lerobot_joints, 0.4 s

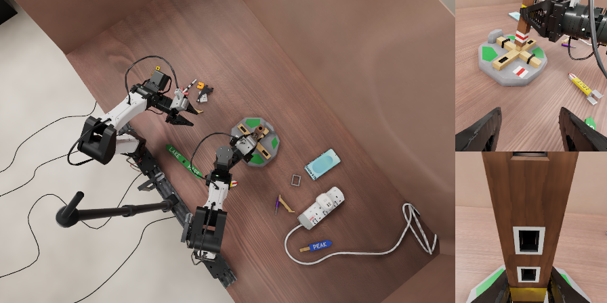R joints 44 105 46 41 36 10, 411 3 148, 96 10 -24, 11 -99 -1, 24. L joints 25 73 36 -40 68 60, 255 199 154, 48 -80 -37, -77 -58 26, 49. Camera 181 -132 1406, 8 12 -99, 81 -58 0
{"right_j1.pos": 44.2, "right_j2.pos": 104.8, "right_j3.pos": 46.5, "right_j4.pos": 41.3, "right_j5.pos": 36.1, "right_j6.pos": 9.7, "right_grip.pos": 25, "left_j1.pos": 24.7, "left_j2.pos": 72.6, "left_j3.pos": 36.0, "left_j4.pos": -40.1, "left_j5.pos": 68.1, "left_j6.pos": 60.0, "left_grip.pos": 51}

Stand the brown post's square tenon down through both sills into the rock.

{"right_j1.pos": 44.2, "right_j2.pos": 107.5, "right_j3.pos": 45.6, "right_j4.pos": 45.1, "right_j5.pos": 36.3, "right_j6.pos": 9.2, "right_grip.pos": 13, "left_j1.pos": 24.7, "left_j2.pos": 72.6, "left_j3.pos": 36.0, "left_j4.pos": -40.1, "left_j5.pos": 68.1, "left_j6.pos": 60.0, "left_grip.pos": 51}
